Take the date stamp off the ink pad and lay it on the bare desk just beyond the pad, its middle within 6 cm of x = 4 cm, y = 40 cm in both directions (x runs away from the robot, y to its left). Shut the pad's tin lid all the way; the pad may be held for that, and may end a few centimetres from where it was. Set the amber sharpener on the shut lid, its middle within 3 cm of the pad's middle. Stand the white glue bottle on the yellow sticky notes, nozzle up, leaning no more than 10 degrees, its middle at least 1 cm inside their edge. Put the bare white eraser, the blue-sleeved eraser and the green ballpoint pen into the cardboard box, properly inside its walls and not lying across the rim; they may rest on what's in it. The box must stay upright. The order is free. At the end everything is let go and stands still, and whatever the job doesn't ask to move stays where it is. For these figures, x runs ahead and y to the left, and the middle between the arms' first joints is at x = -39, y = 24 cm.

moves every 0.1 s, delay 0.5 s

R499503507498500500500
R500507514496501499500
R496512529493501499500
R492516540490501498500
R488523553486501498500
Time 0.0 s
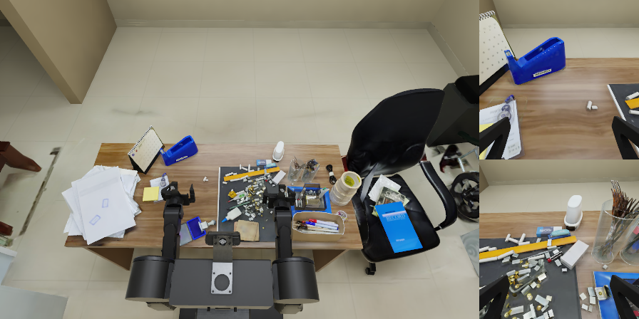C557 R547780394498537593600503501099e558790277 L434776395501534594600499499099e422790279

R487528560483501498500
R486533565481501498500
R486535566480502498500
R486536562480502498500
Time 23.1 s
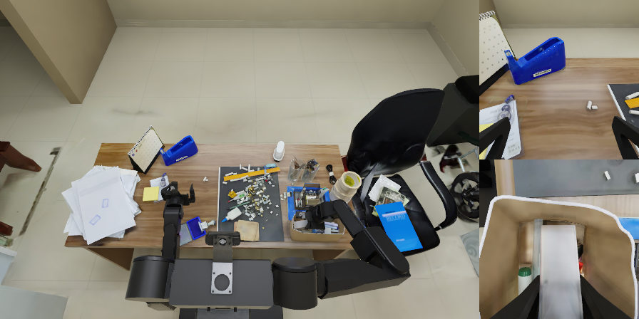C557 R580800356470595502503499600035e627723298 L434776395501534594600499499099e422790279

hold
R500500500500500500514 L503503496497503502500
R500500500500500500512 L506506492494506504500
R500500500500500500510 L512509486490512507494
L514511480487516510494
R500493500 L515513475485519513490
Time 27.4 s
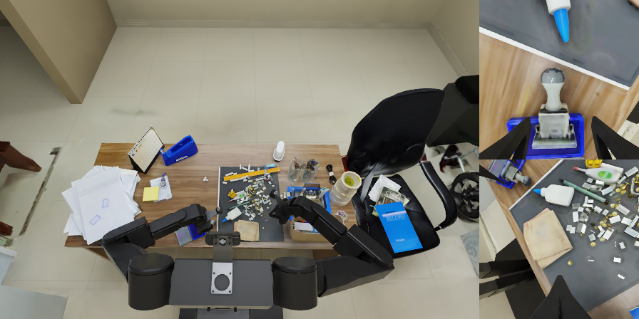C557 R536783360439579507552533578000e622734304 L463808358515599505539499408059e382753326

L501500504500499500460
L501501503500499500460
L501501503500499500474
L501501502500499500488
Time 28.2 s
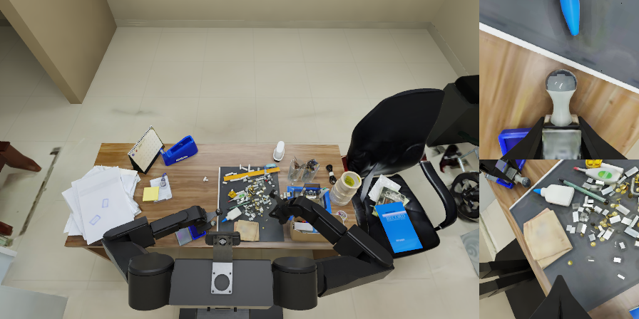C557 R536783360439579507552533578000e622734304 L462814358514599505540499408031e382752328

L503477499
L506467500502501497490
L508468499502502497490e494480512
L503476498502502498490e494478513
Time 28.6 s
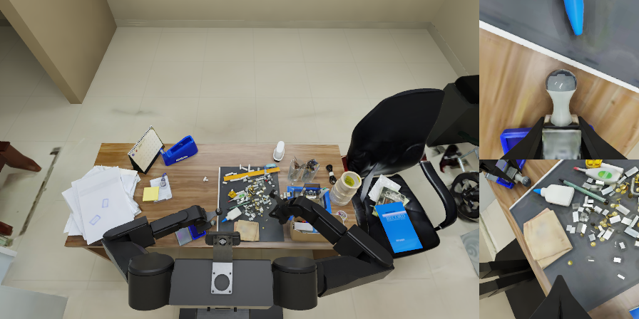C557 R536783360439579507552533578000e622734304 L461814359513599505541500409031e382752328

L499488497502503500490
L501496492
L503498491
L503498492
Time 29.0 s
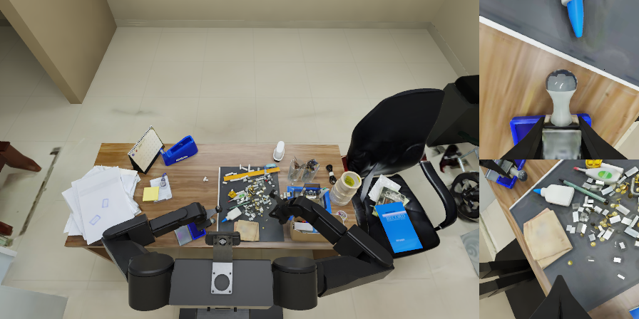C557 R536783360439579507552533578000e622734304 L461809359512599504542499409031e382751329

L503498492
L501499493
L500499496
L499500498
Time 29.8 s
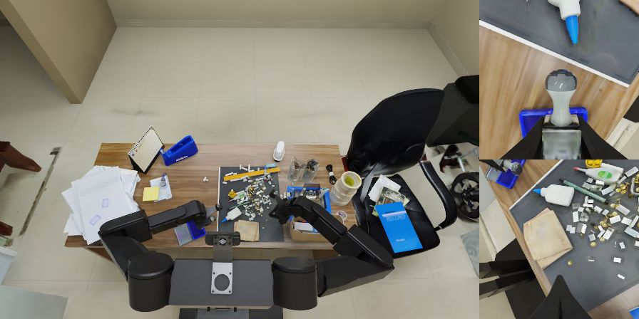C557 R536783360439579507552533578000e622734304 L462803360513599506541500409031e381745332

L488502526501499499490
L481502542502498498490e495479510
L473502556503496499490e495476512
L469502563504496500490
L473508555502496499490
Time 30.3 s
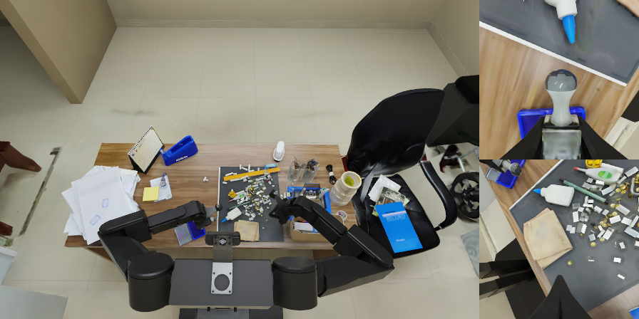C557 R536783360439579507552533578000e622734304 L462803359514599506540499409031e381745332

L475509550502495500490
L483511539502496499490
L489514530502497499490
L497519517
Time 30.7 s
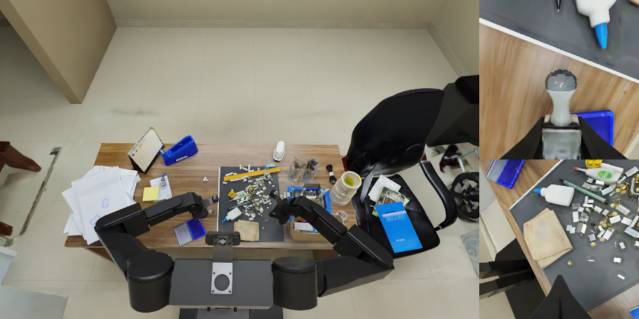C557 R536783360439579507552533578000e622734304 L459803369520598506537498407031e379740335

L503522510
L505519504
L504519500
L503514498
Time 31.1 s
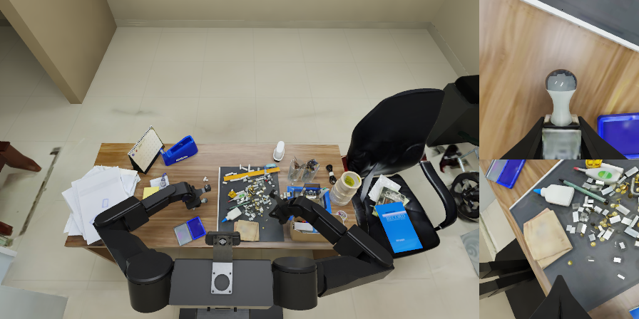C557 R536783360439579507552533578000e622734304 L450807385522597508540499408031e379736338

L504509499
L504505500
L505505501
L504505501
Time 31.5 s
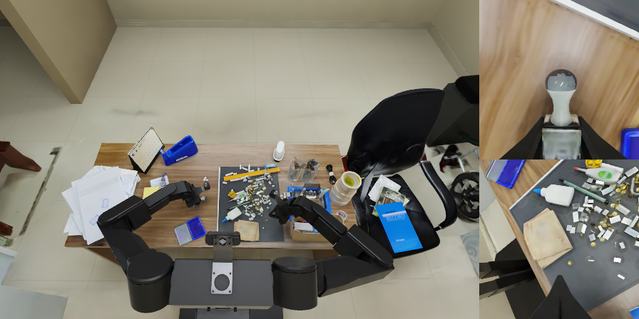C557 R536783360439579507552533578000e622734304 L449812390522597511541501409031e381737339

L505505501
L504503500
L502502499
hold
hold
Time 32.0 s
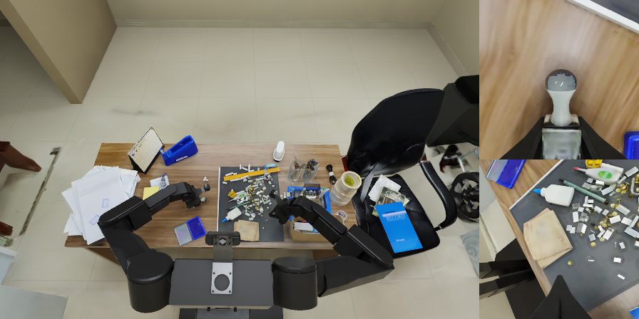C557 R536783360439579507552533578000e622734304 L448814390522597510541501409031e382738339

hold
hold
hold
R493502501 L500500500500500500524
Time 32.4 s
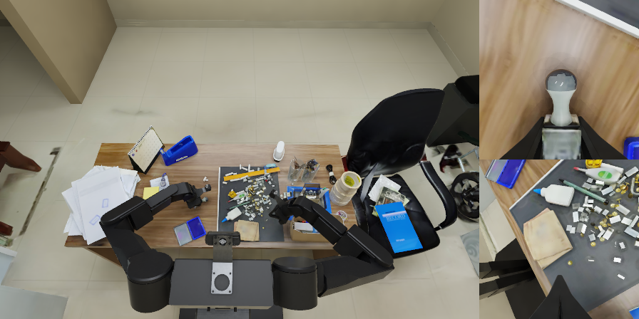C557 R536783360439579507552533578000e622734304 L450815390522597510541500409031e383739339

R486504501 L500500500500500500524
R471507500 L500500500500500500519
R460510499
R446512498500497501500 L500492500
R439513499500497501500 L500485500
R433512501501497501500 L501474499
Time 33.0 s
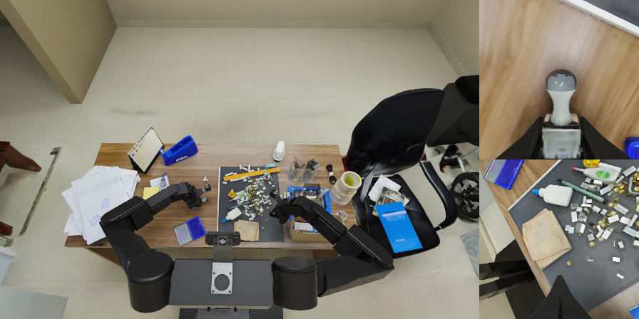C557 R536783361439579508554533577000e621735305 L449815390522597510541500409043e383739339

R432511503502497501500 L500465499
R433513504e445539526 L493465494
R435517506e442536523 L483469489503499500500
R436521506 L476481470501499500496
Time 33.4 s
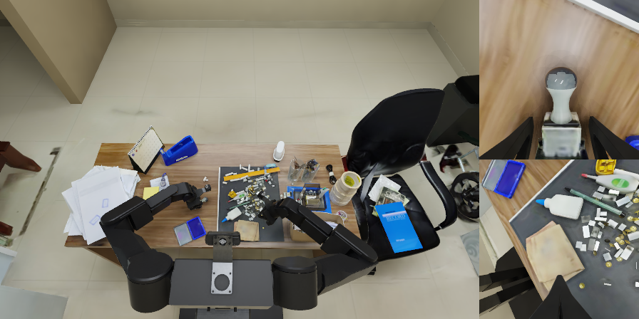C557 R521789361440580507555534576000e613746311 L449815389521597509541500409054e383739339

R438526503 L473489459
R445531503 L468497443500501500493
R450532505 L464500436499500502500e464487448
R463532506500501497500 L466497435499500501495e466482448
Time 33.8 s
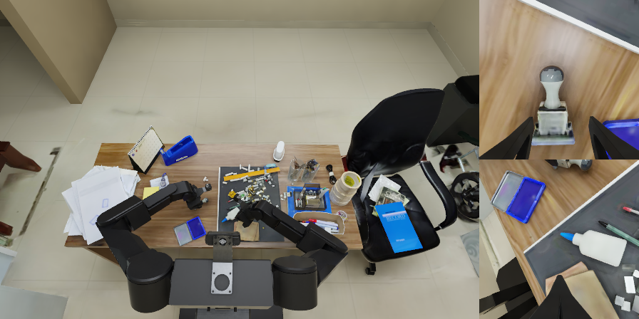C557 R498792360438579507552533579000e597760320 L451808386522597508540498408054e381737338

R471529505500500497500 L469496439
R484522504500500496500 L473496451
R490517504500500496500e485504500 L476499459
R495509504e491503499 L487506473
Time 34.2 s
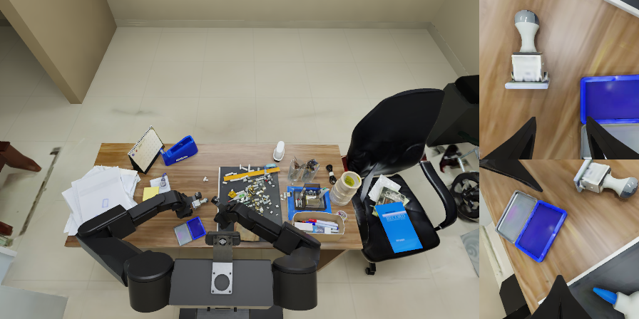C557 R471801361437577506551535579000e573772327 L438805371520597509542500409047e368731325

R498505504 L491512480
R502506502 L495513490
R502507502 L494513494
R502506502 L494508498
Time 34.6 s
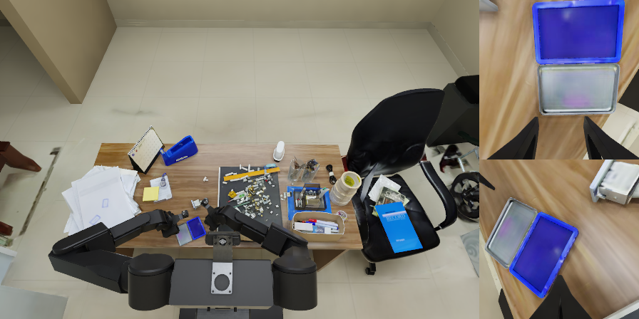C557 R460809361438578506552535578000e563774329 L427806352520597509543500410043e358725310

R502506502 L494504498
R501504501 L498501498
R500502501 L497501498
L498501498
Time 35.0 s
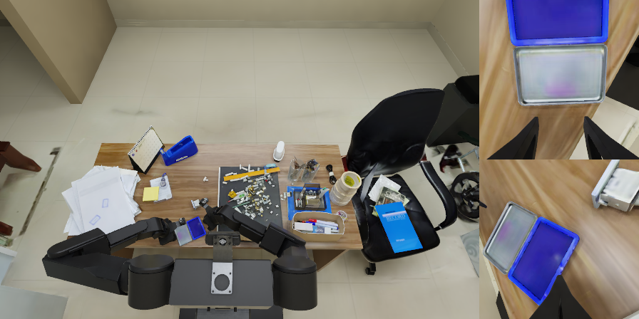C557 R459809362438578507552534579000e561775329 L425809345522597509541500409043e356723306

L498501498
L498501498
L498500499
L498500499
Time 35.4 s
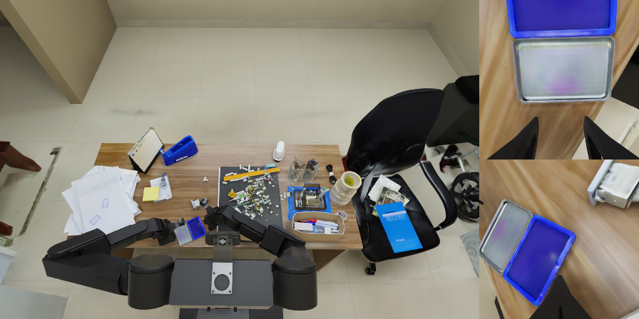C557 R459810362439579507552533578000e561775329 L423811345520597509542500409043e356724306

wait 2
R499504500 L500504499500499501500
R499509499 L501508497
R498514497 L501512496499499500500
R498517494 L503514497
R498515494499499500500 L505512500
R498513494 L505509501
R499508495 L504505501
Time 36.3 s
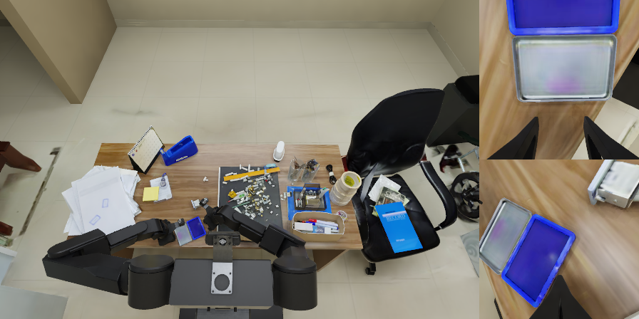C557 R459811363439579507552533579000e560775329 L423812345519598510543500410043e356724306

R499505494 L503503501
R499503494 L503501500
R499502495 L504501500
R499502495 L503501501
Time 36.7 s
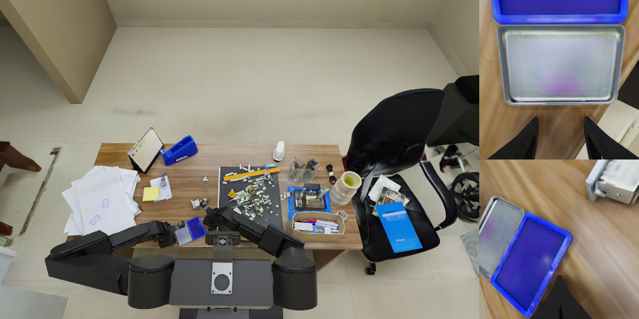C557 R458815363439579508552533578000e560776328 L422816343519598509544500410043e357726306

R499502495 L504501500
R499502495 L503501501
R499502495 L503501501
R499502495 L503501501
R499502495 L503501501
R499502496 L503501501
R500502497 L503501501
R500502497 L503501500
R500502497 L503501501
R500502497 L503501501
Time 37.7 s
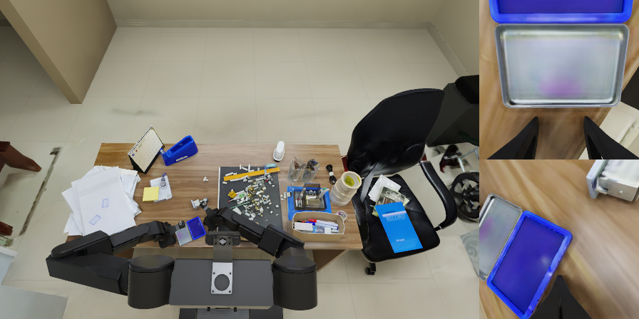C557 R458816363439579507552533578000e559776328 L422817344519598509544500410043e357727306

R500502497 L503501500
R500502497 L503501501
R500502497 L503501500
R500502497 L503501501
R500502497 L503501500
R500502497 L503501501
R500502498 L507501503
R500502497 L511501505
R500502497 L516501507
R500502498 L519500509
R500502497 L520498509
R500502498 L520496509502500497500
R500501498 L520494508502500496500
R500502498 L520491507502501495500
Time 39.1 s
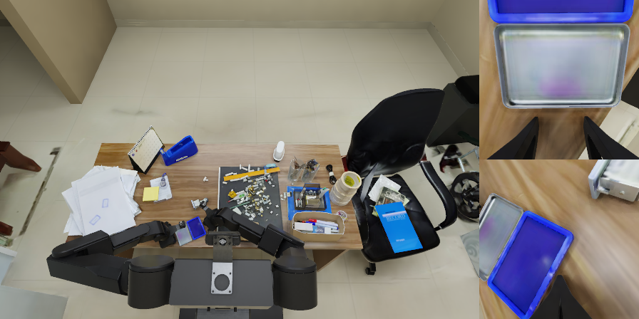C557 R458816362439579508552533579000e559776328 L422817344518598508544500410043e358727306

R500502497 L516487506501501496500
R500501498 L500500500500500500500
R500502498 L500500500500500500500
R500502498
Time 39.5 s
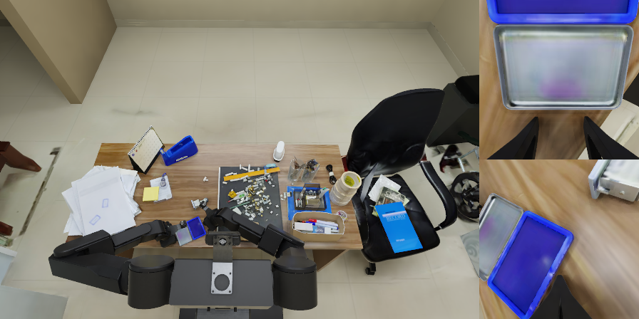C557 R458816362439579508552533579000e559776328 L423817344515599507545500411043e358728307

R500501498
R500502498
R500502498
R500501498 L502498503501500499500
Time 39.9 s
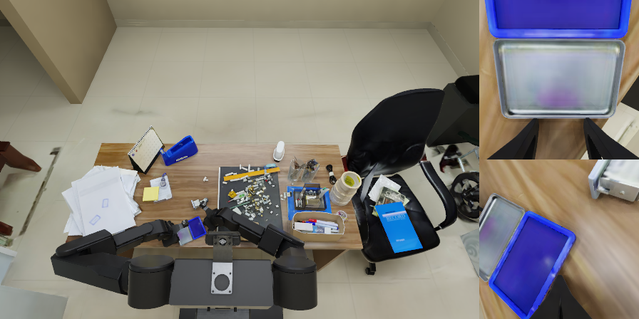C557 R458816362439579508552533579000e559776328 L425817345517598508545500411043e359729308

R500502498 L503498505502500498500
R500502498 L504497504
R500501498 L503495504501500499500
R500502498 L504493504
R500502498 L504490505
R500502498 L505487505
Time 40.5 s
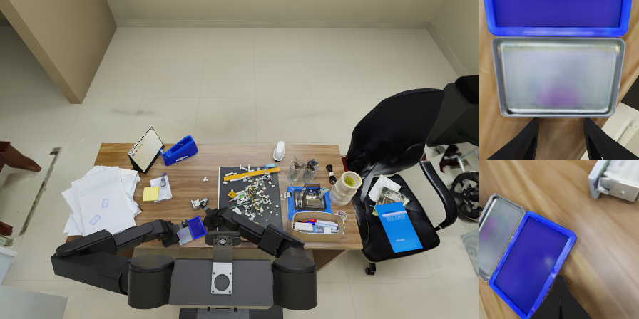C557 R458816362439579508552533579000e559776328 L426817344517598508545499411043e359729308

R500502498 L506484505502501498500
R500501498 L507480506502501498500
R500502498 L506478509503501499500
R500501498 L508476510504501499500
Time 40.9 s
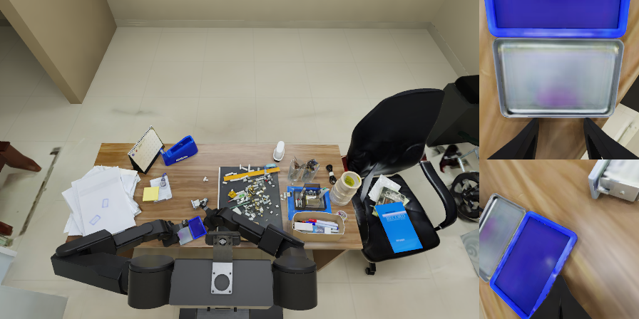C557 R458816362439579508552533579000e559776328 L426817344517598508545499411043e359729308

R500502498 L507476509503501499500
R500502498 L503480508503501498500
R500502498 L498484507505500497500
R500502498 L490490502505499495500
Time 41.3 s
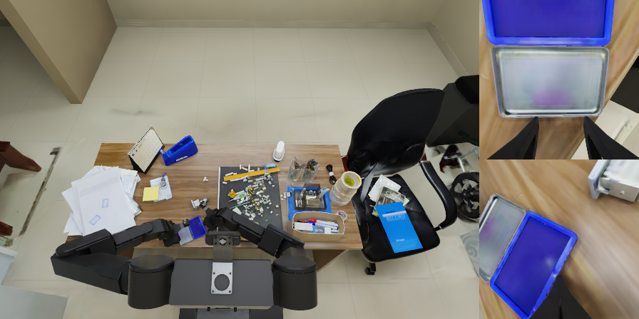C557 R458816362439579508552533579000e559776328 L428814344519598506545497411043e359729308

R500502498 L486493498505500495500
R500501498 L484497496503500497500
R500502498 L487499495502500497500
R500502498 L489498498503499497500
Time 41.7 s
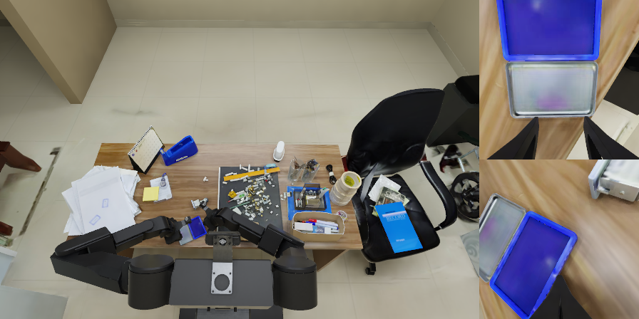C557 R458816362439579508552533579000e559776328 L431809345520598507544497410043e359728309

R500501498 L485499498503499498500
R500502498 L484500498502499498500
R500502498 L484500499502499499500
R500502498 L487500501
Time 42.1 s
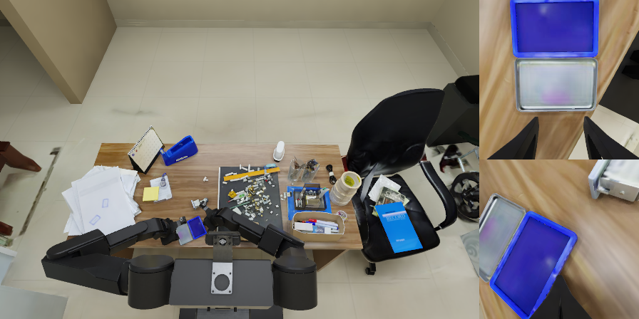C557 R458816362439579508552533579000e559776328 L429807345530595513544498410043e356723305

R500501498 L490499501
R500501498 L493499502
R500502498 L493499502
R500502498 L493499502
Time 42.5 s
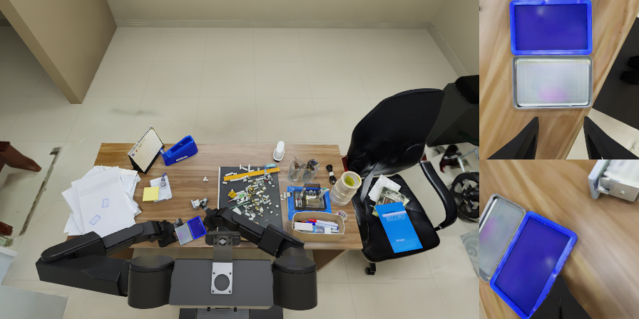C557 R458816362439579508552533579000e559776328 L427807344536592515544498410043e355720302

R500502498 L494499501
R500501498 L496499501
R500502498
R500502498
R500502498
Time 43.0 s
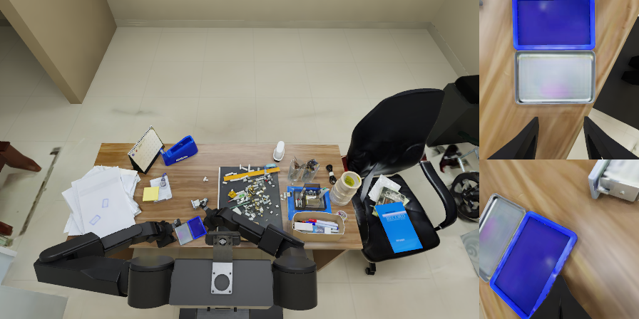C557 R458816362439579508552533579000e559776328 L426807344536592516544499410043e354719301

R500502498
R500502498
R500502498
R500502498 L500506500498500504500
R500502498 L500512500496500508500
R500502498 L505519502495501509500
R500501498 L512524504495501509500
R500501498 L515521504497501504500
R500502498 L513514506
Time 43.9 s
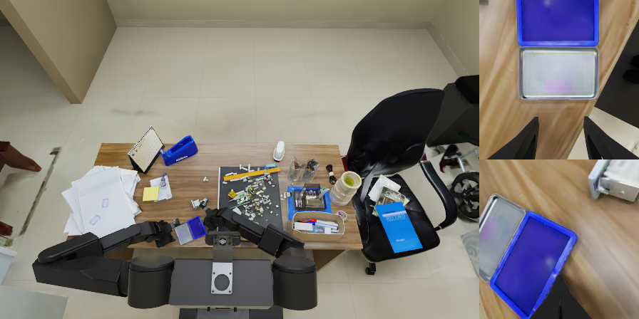C557 R458816362439579508552533579000e559776328 L424807344533593516545500410043e354719301

R500501498 L509506507
R500502498 L511503506
R500502498 L516501507
R500501498 L518501508
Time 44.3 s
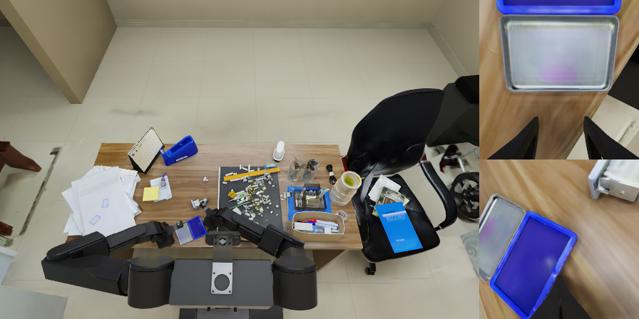C557 R458816362439579508552533579000e559776328 L422815343519598509545499411043e356725304

R500502498 L520501508
R500501498 L522501509501501497500
R500501498 L522498509501501497500
R500502498 L522496509501501496500
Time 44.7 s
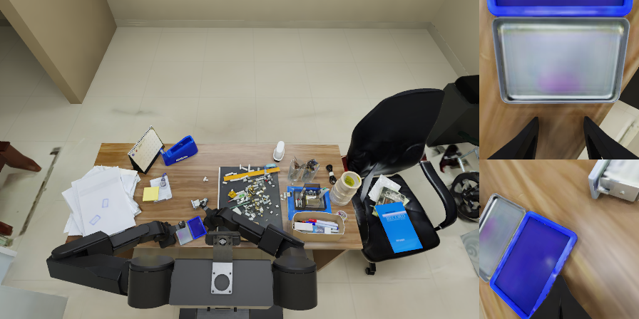C557 R458816362439579508552533579000e559776328 L422817343517598508545500411043e358727306

R500501498 L519493507501501496500
R500501498 L511491505
R500502498 L510487505
R500501498 L511484505
